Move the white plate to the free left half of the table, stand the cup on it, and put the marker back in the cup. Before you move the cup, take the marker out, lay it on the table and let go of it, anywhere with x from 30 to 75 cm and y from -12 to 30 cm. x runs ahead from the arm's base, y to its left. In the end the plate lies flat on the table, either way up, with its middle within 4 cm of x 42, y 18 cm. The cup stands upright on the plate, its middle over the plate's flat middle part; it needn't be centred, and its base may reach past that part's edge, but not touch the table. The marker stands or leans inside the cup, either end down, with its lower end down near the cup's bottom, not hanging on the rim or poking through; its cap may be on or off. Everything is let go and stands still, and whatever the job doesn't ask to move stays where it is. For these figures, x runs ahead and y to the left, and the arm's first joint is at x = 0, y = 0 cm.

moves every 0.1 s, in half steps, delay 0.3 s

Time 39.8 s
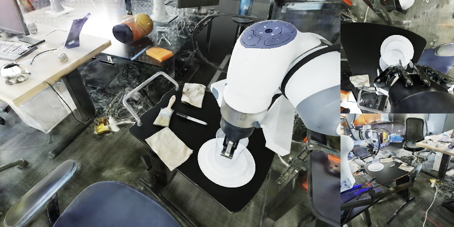C544 R538614327506599511454512412038e612462321

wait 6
R499464496
R496430492
R491410527503500505500
R490400562506500508500
R490424621510498514500
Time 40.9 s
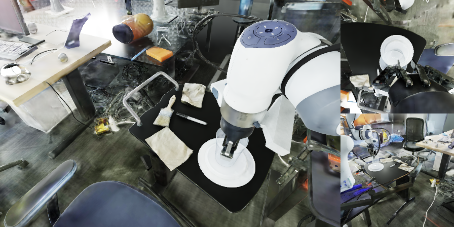C544 R538613327505599511454512412044e613462322

R495452664512498516500
R498482688513496519500
R496502694514494523500
R498540670512492527500
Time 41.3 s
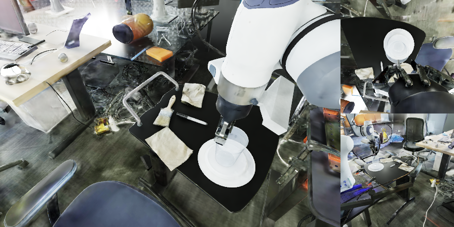C544 R533603336499599512452510413044e618458325

R497574646509490530500
R502616610507490530500
R505644583505490529500
R503644556502490526500
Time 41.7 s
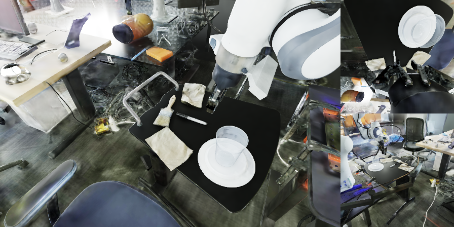C544 R531603365486597517450508414044e617459333

R500634540501490523500
R495590523500490515500
R486548512501492509500
R479516501501492503500
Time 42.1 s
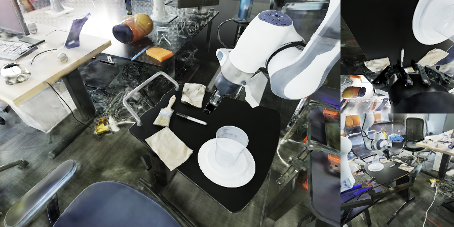C544 R532620379471594519450502413044e603470340

R478496497501490503500
R483490494502492501500
R490492497500492500500
R495494496501492498500
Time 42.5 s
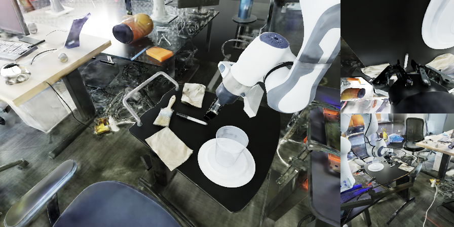C544 R533630381466592519450500413044e596479345

R497496497501492498500
R497496497501492498500
R497496497501492498500
R497496497501492498500
R497496497501492498500
R497496497501492498500
R499496497501494498500
R501496498
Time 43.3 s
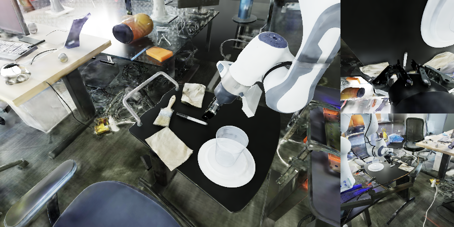C544 R531630381466592519451499413044e595479345

R503496499
R503496499
R503496499
R503496499
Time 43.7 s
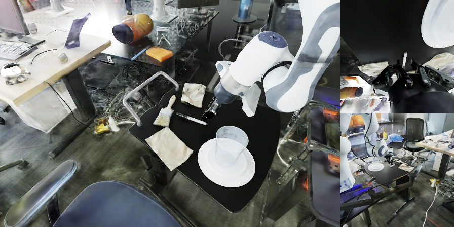C544 R531629381465592518453500412044e596479346

R492516498501498498488
R483536494501498498488
R480548496501498498491
R484558499
R487562502
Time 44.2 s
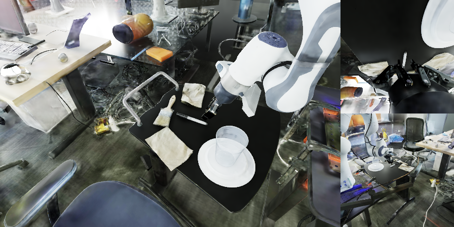C544 R531630381465592518454500411037e595480346

R488560505
R490546505
R490530505
R490518505501504504500
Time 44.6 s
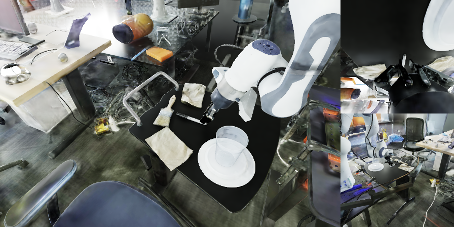C544 R529635380467593517455501411032e592484346

R491510503500504506500
R493508502500504506500
R495508503500504506500
R496508501501504504500
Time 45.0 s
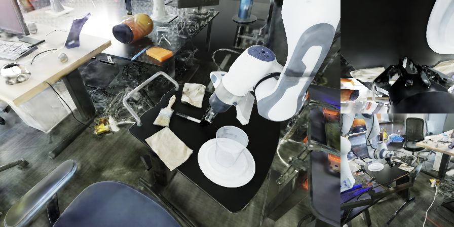C544 R529639380467593517456501410032e590487346

R496510501499504504500
R496510501
R496508501
R497508501
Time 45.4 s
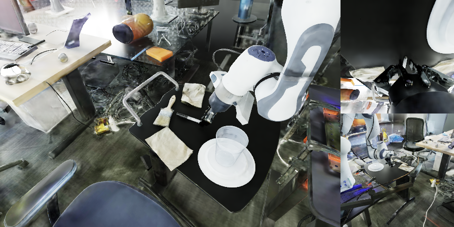C544 R528639380467593517456501410032e590487346

R497508501
R497508501
R496508501
R496508501501504504468
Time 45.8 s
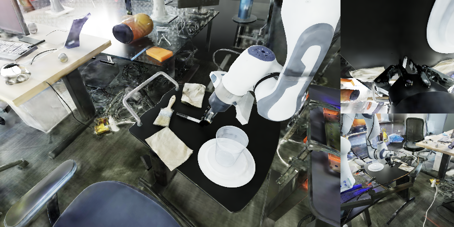C544 R528639380467593517455501411032e590487347

R496508501501504504468
R496508501501504503471
R497508501501504503480
R497506501501504503489
R497506501501504503489
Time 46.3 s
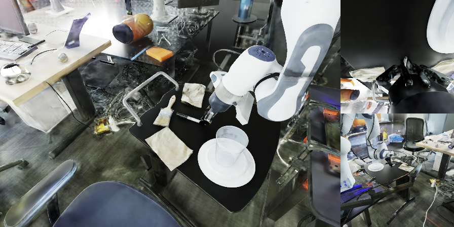C544 R528639380466593517455500411015e590487347

R497506501501504503489
R497506501
R497506501
R498506499
R499506497
R501484498
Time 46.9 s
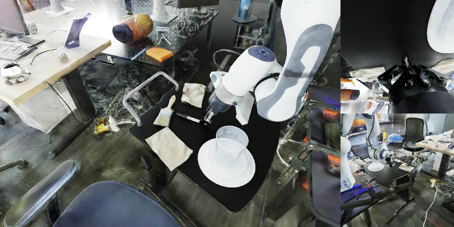C544 R528639381466592517455500411011e590488347

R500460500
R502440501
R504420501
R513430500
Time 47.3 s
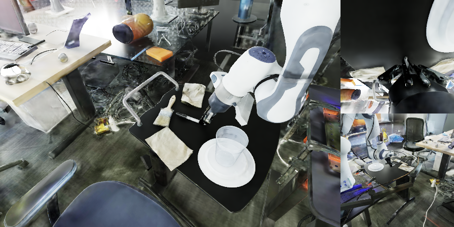C544 R528639380465592518454500411011e590488346

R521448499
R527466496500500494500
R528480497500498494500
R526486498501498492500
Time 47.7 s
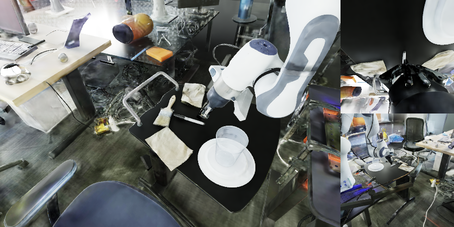C544 R524632381463591518454499411000e592484346

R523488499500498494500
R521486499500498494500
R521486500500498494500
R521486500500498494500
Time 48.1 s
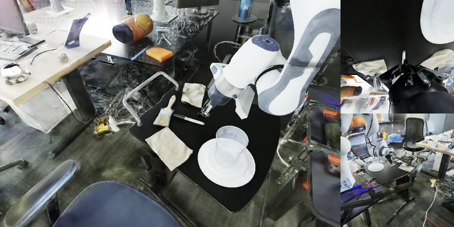C544 R525631381463591518453499412000e594482346

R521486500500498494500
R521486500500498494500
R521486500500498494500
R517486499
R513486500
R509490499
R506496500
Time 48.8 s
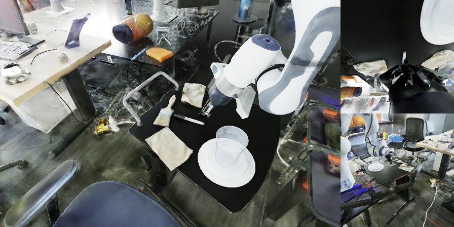C544 R527630381464592518453499412000e594481346

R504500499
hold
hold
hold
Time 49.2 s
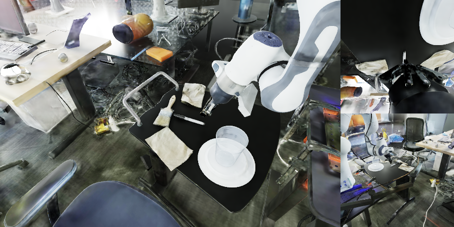C544 R528629380465592518453500412000e595479345

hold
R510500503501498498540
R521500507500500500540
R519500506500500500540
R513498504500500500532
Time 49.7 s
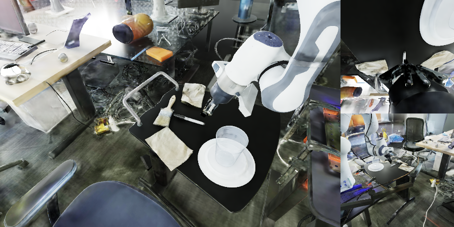C544 R528629380465592518454500411002e596479345

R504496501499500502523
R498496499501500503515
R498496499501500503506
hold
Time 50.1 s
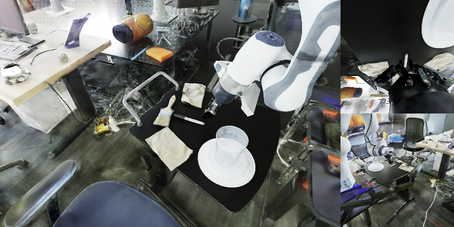C544 R531630381467593518454501411034e596479346

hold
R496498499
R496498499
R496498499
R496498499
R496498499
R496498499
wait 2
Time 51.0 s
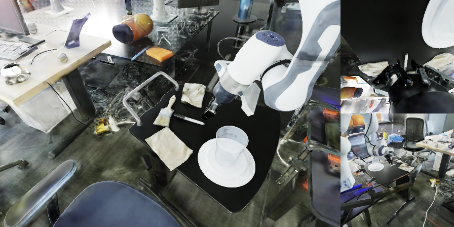C544 R531629381467593518454501411044e596479346

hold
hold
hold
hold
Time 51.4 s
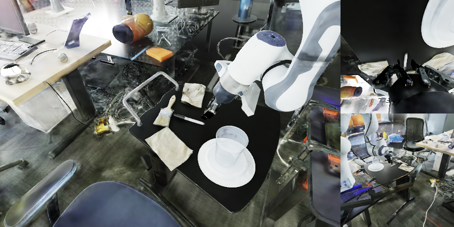C544 R530629381466592518454501411044e596479345

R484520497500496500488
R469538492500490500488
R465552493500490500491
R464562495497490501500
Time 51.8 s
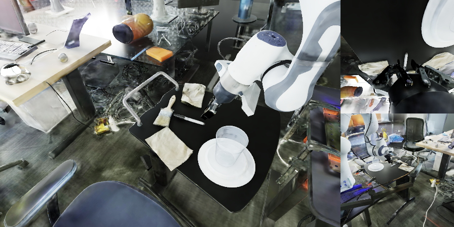C544 R530629381466592518454501411043e596479345

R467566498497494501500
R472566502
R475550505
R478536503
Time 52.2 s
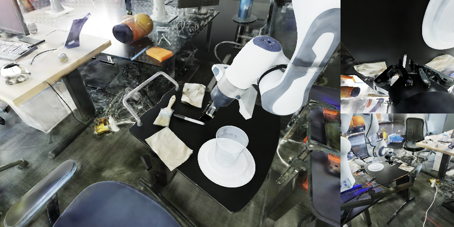C544 R528633380466592518456501410032e593482346

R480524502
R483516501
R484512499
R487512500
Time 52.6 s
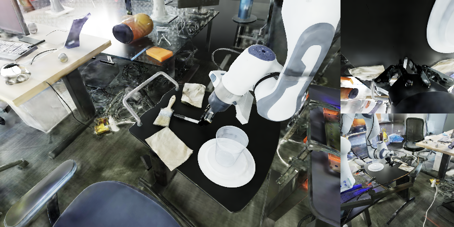C544 R527638380466592518457501410032e590487346

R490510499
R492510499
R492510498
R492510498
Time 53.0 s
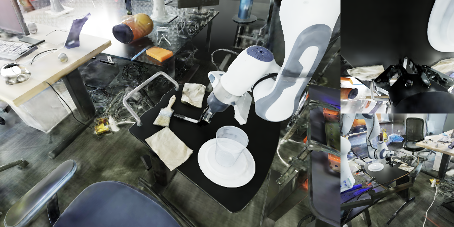C544 R526639381465592517457501410032e590488347

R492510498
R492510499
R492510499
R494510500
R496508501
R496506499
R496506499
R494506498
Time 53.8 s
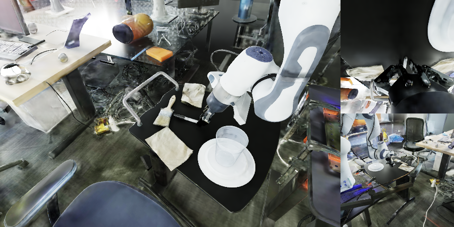C544 R526639381465592517457500410032e590488348

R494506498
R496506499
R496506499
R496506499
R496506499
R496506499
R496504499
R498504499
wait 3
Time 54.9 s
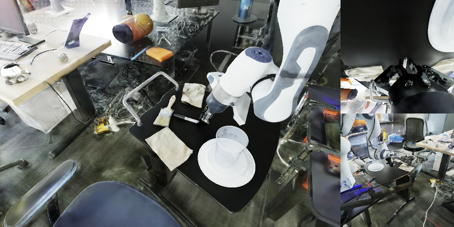C544 R525640380465592517457500410032e589489348

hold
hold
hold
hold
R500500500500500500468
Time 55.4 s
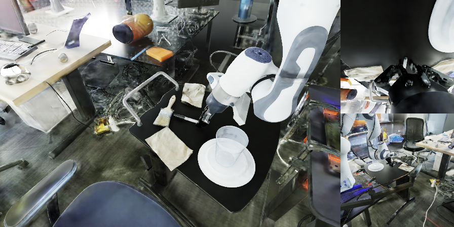C544 R525640380465592516458500409032e589489348

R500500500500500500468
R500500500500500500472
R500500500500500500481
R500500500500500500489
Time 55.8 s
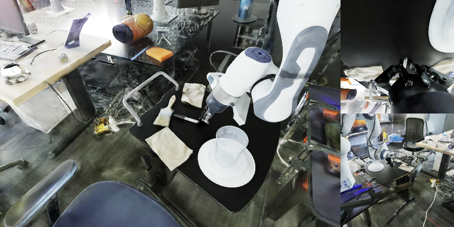C544 R525640380465592516458500409024e589489348

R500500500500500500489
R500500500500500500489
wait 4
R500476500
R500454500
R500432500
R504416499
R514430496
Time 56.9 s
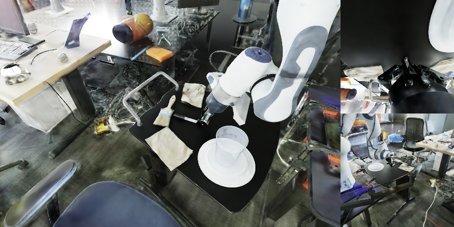C544 R525640380464592516458500409011e590489348

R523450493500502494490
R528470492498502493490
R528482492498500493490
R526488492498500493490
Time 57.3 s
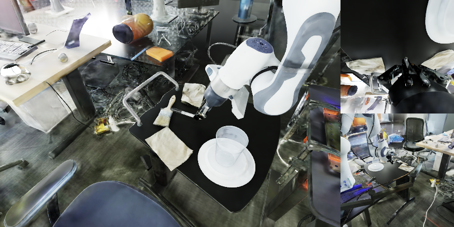C544 R522632381462591517459499409011e592484348

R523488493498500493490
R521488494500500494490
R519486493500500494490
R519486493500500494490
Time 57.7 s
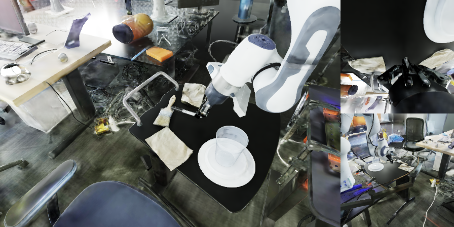C544 R523631381462591516459499409011e594482348

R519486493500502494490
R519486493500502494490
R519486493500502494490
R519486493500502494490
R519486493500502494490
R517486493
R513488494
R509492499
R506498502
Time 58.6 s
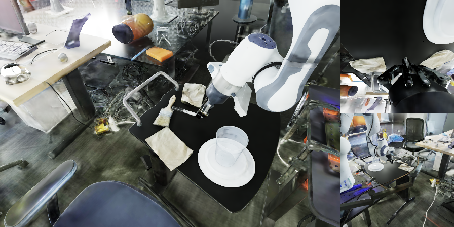C544 R524630381463592516458499409011e594481348

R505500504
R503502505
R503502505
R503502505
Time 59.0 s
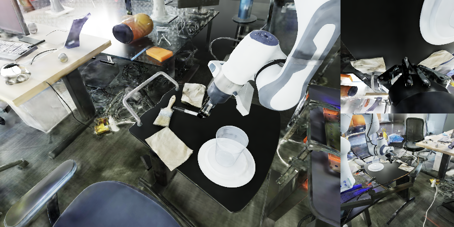C544 R525629380464592516459500409011e596479347

R503502505
R500502506
R500500506
R500500506
R500500506
R504474501499502489490
R508448496496502480490
R509398486492502466490
R507356477486500458490
R510324476484500451490
R513308479484502446490
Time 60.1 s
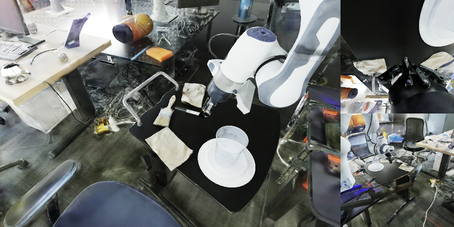C544 R527627379471595515458502409011e599476347

R520312471483502442490
R519324456481502441490
R526358426473502439490
R530386407467504439490
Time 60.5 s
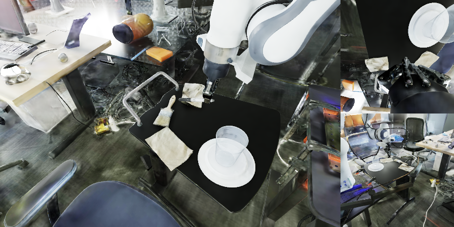C544 R530603375499600509458507410011e615462346

R540432383462504442490
R545466367460506443490
R546494357461506445490
R547508355460508447490
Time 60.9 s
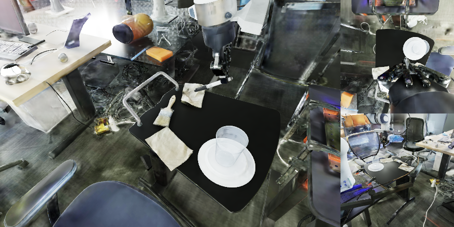C544 R540577363531595497460510409011e622457341

R529544383470508457490
R513576414477508467490
R489614455488510479490
R477638480495510488490
